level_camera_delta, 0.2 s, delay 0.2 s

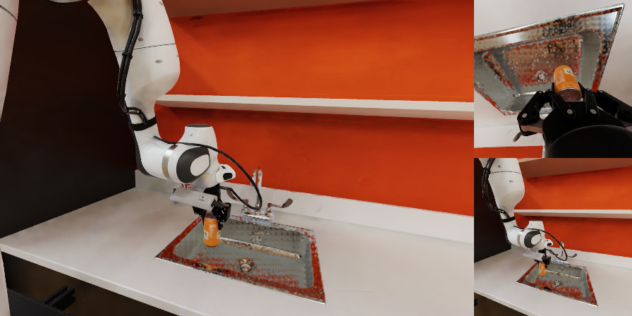R -63 345 641, 11 97 23, -90 1 43, 57. Camera 414, 1 17 98, 100 -6 0

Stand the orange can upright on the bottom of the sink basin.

R506565496501501500460
